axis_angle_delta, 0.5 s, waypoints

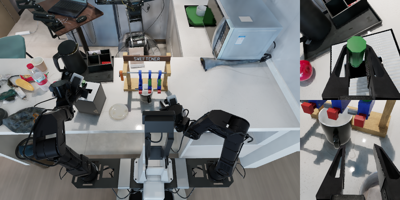R 311 -58 151, 90 32 -31, 34 -94 0, 34. L 380 363 215, 92 -11 -37, -24 -91 -32, 18. Camera -172 32 904, 55 -2 -84, -1 -100 1

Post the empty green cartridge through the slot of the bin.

right position: -0.1 0.0 0.0; rotation: 0.28 0.40 0.87 0.1; gripper: 3.4
left position: 0.0 0.4 -0.6; rotation: -0.35 0.94 -0.02 0.7; gripper: 0.0
